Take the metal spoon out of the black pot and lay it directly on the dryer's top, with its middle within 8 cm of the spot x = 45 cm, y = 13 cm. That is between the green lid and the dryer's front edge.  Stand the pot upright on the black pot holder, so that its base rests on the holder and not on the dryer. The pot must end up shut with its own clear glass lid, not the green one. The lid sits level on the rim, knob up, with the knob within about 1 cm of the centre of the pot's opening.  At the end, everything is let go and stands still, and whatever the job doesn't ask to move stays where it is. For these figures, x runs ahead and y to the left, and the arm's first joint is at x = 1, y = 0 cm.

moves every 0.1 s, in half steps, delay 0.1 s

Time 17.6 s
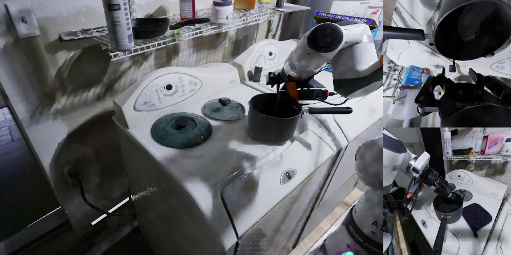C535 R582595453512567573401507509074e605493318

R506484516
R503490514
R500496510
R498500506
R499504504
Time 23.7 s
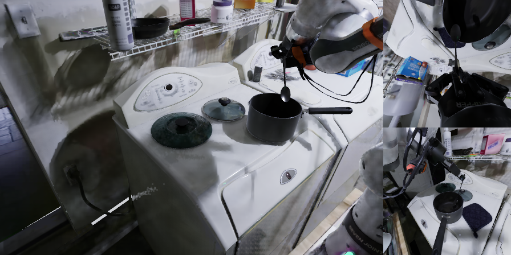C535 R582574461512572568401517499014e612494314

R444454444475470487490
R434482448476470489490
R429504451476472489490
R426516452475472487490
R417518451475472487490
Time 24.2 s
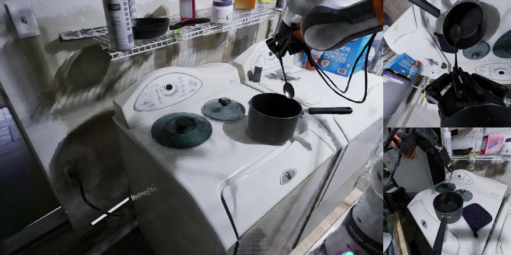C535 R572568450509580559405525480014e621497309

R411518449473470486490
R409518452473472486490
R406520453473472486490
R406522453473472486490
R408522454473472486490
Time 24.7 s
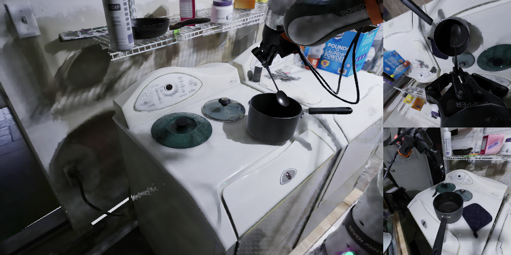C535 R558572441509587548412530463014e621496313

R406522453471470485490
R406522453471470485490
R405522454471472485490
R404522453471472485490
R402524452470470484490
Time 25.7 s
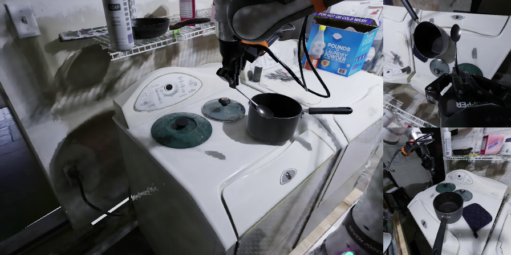C535 R530582423517595526436530429014e607492328

R412536455467470485490
R421532460470472487490
R419540459472474488490
R417546458472476488490
R415554454469476489490
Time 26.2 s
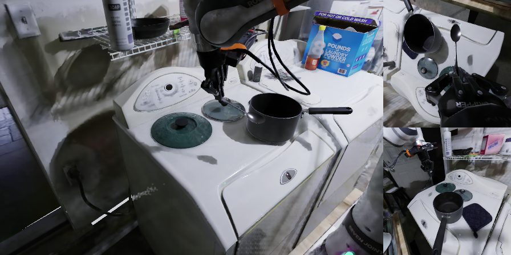C535 R519589416524596515450526417014e595493336

R416562452469474489490
R418570456469474489490
R425574458470474487490
R438556467474480492490
R441558469474482492490
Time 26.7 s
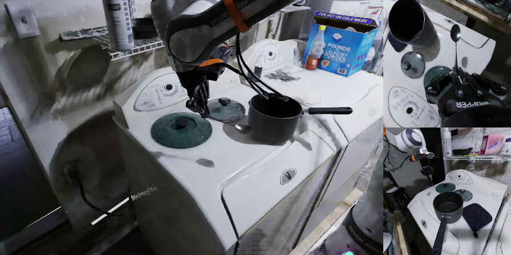C535 R508602409532595507465518408014e582496343

R442562468474480492490
R442570465472478491490
R447558468476482493490
R448564469476484493490
R450570471476484493490
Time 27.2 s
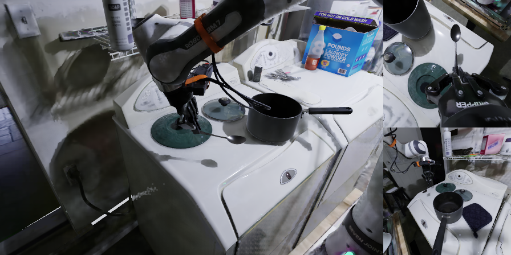C535 R502614405538592501476511403014e570502349

R451576469475484495490
R456564472476486496490
R463558477481490499490
R469550481484494501490
R474542482488498504490
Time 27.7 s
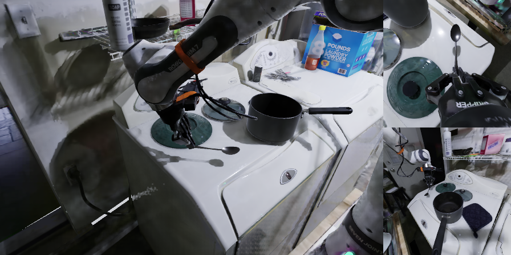C535 R498628403544590497484504401014e561508355

R474538485491498506490
R473534486492498509490
R470530487492498509490
R473526486492500509490
R473524486492500509490
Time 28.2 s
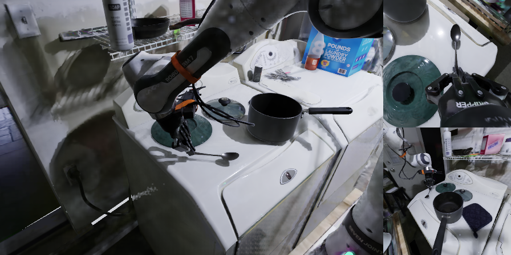C535 R498633403546589496485503401014e558511356

R472524488493500510490
R472524488493500510490
R472520488494500508490
R475516487494500508490
R475510487494500508490
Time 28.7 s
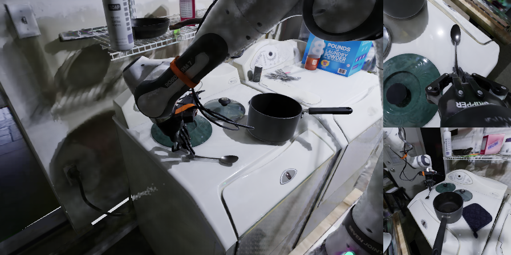C535 R498636402546589495485503401014e557512357

R474506489494500508490
R474506489494500508490
R474506489494500508490
R478506490494500508490
R484504491495500507490
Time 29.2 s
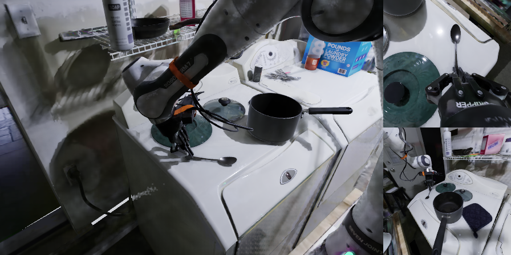C535 R496637402544590495485502401014e556513357

R491504496
R497504498
hold
hold
hold
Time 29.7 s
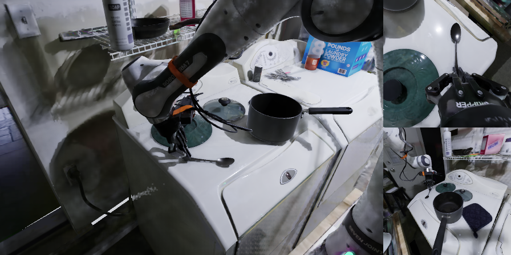C535 R495637401542590493485500401014e556513357

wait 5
R502498501500500500530
R502498501500500500530
R503498499500500500530
R503496499498500499521
R494450501499500497512
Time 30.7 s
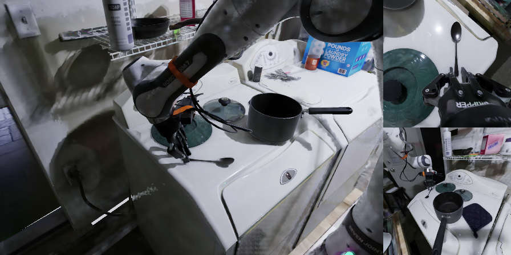C535 R494638401542591493485500401036e556513357

R488406504
R513370513503512502500
R543350522506522509500
R580348528508532513500
R606354529510540514500
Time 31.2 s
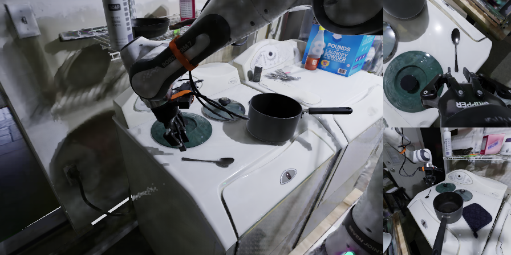C535 R493624405538592493481500402044e561509356

R594398511507532507500
R604414508507534507500
R610424510509536508500
R614436515509534508500
R613444522508532510500
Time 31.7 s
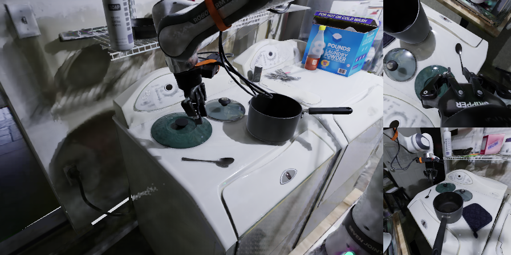C535 R508605413529595491462503408044e577499350

R606454522508528510500
R575472508507520507500
R571484510507518507500
R573490514507518507500
R586492523506520509500
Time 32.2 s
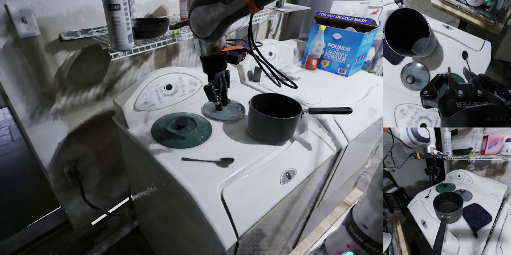C535 R524598419523597491449504414044e589495344

R571492517505516506500
R574494519505516506500
R576496520505514506500
R586498527507514507500
R571498520505510506500
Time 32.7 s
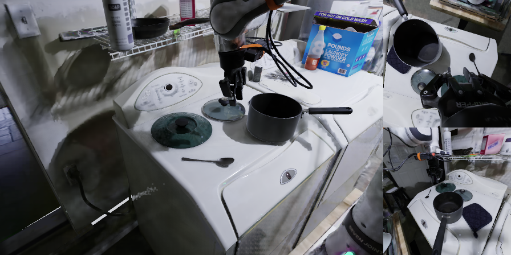C535 R536598425518598491440504420044e594493342

R576498520505510506500
R579498523505510506500
R587498528505512506500
R570498521507508505500
R572498523507510505500
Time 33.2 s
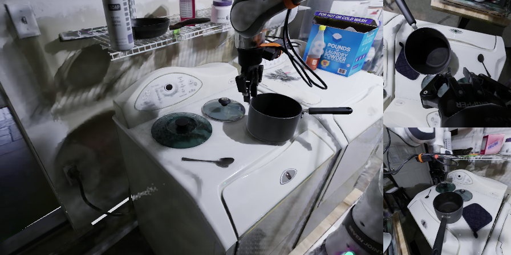C535 R550599432513599492433503426044e599493340

R576498523507510505500
R586498530507512505500
R572498523505508503500
R573498524505508503500
R575500525507510505500
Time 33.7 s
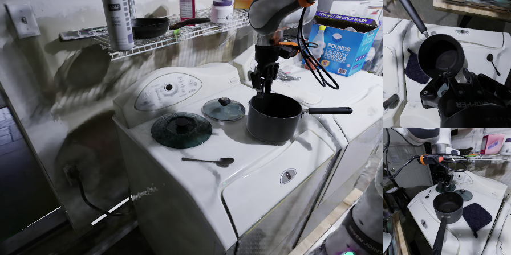C535 R562599439509599493427502431044e602493339

R583500530507512505500
R569500520505508503500
R570500521505508503500
R571500524505510506500
R576500528505512506500
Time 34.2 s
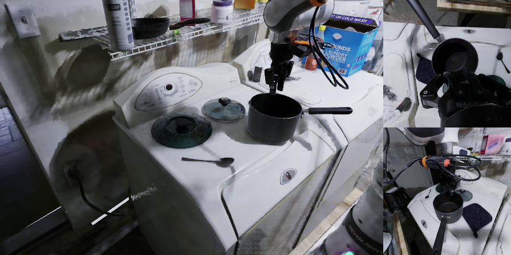C535 R575599445506600496422502437044e604493339

R563500521504510505500
R555502518504508505500
R542502517503506507500
R538504516501506506500
R533504515501506506500
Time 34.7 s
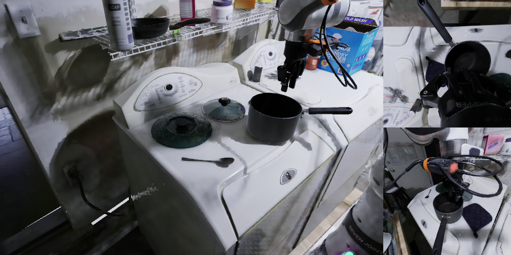C535 R587599450503600498418501442044e606493340

R529504515501504503500
R521504515501504503500
R520504514
R519504515501504503500
R519502515
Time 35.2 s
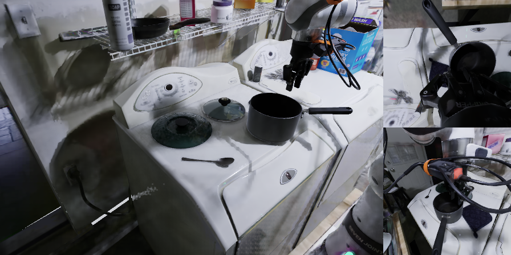C535 R592599451501600499417500445044e607493340

R520502516
R514500515
R508500513
R505500511
R503500509
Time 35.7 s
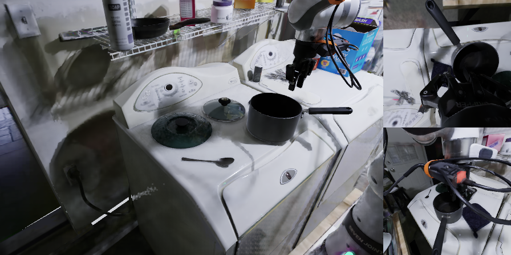C535 R594599453500600499416500446044e607493341

R502500508
R502500508
R501500506
hold
hold
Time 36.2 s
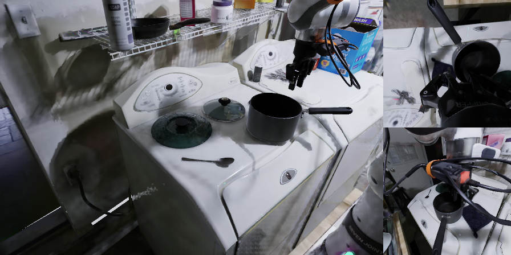C535 R595599454500600499416500446044e606493342

R498500496
R498498496
R498498496
R498498496
R498498496
R498498496
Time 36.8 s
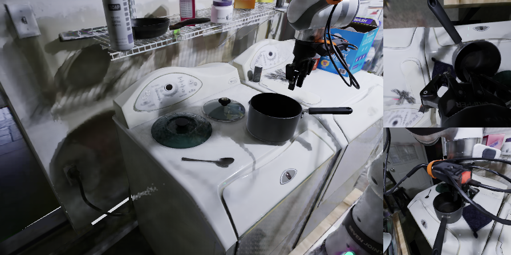C535 R595600454500600499416500446044e606493342

R501498496
R501498496
R501498496
R501498496
R501498496
R501498496
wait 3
R499528502
R501552503
R501570506
R500564510
R501564513
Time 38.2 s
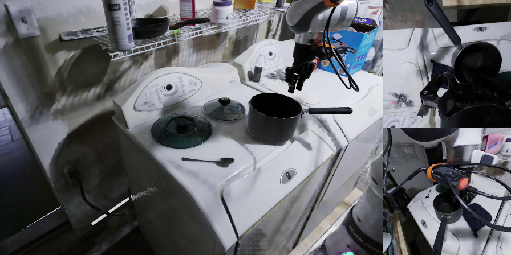C535 R595603453500600497416498446044e605493343

R500558514
R499554512
R500550510
R500546510
R500542510
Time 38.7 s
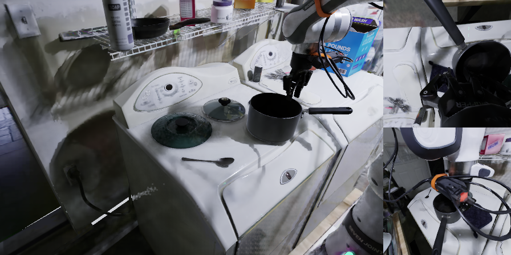C535 R595611453500600497416498446044e603494347

R500538510507500500500
R500538510
R500538510
R500532507
R502526508
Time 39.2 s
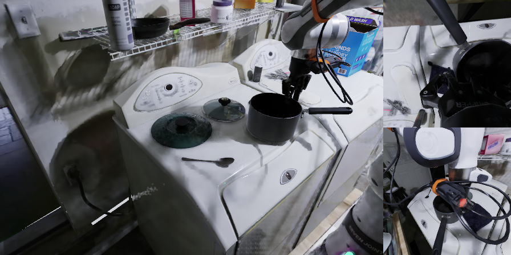C535 R595615453500600498416499447044e602494349

R502522508
R502520508
R502518508
R500518507
R501516506
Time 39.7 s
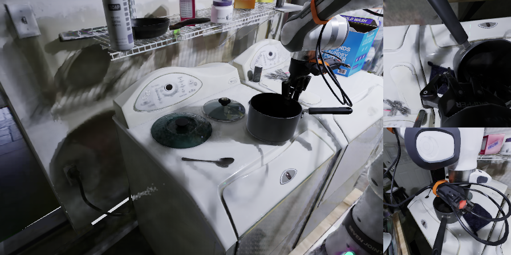C535 R595616454500600498415499447044e602495349

R499512504
R501506503
hold
hold
hold
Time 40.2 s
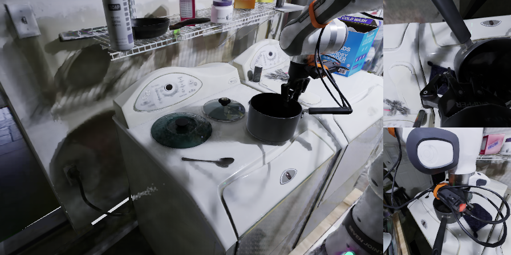C535 R595618454500600500416500446044e602495350

hold
R500498500499500502460
R500498500499500502460
R500498500500500500460
R502498501498500499469
R500498500498500499478
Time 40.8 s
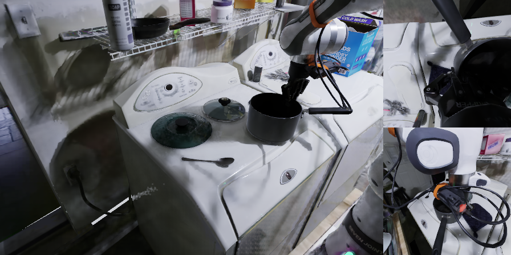C535 R595618454500600500416500446018e602495350

R500498500498500499486
R502498501498500499493
R502498501498500499493
R502498501498500499493
hold
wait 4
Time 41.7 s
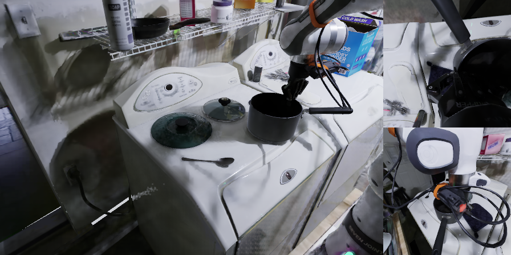C535 R595618454500600500416499446007e601495350

hold
hold
hold
hold
hold
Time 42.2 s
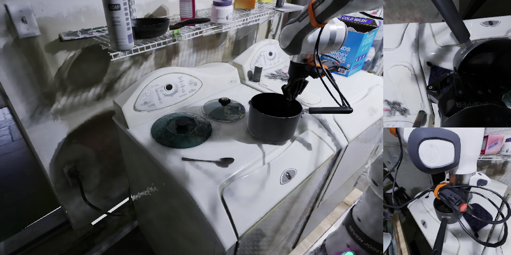C535 R595618455500600499416499446007e601495350

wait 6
R500472500
R500446500
R501422506
R499404512
R507416536
R513436560
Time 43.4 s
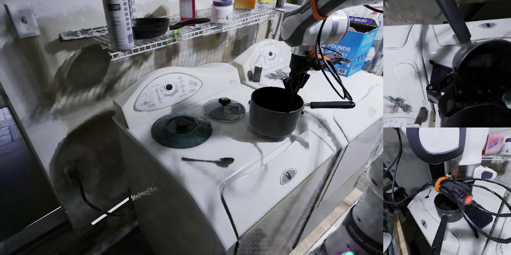C535 R596611456501600498416499446008e602495350

R517458570
R518480583
R518494595
R514500597
R515500602
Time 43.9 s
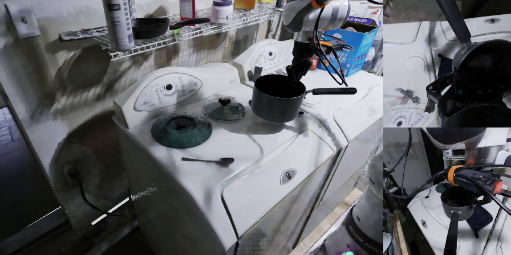C535 R600604468501600499415501447008e600497356

R514498607
R514494604
R515496605
R514498604
R511500597
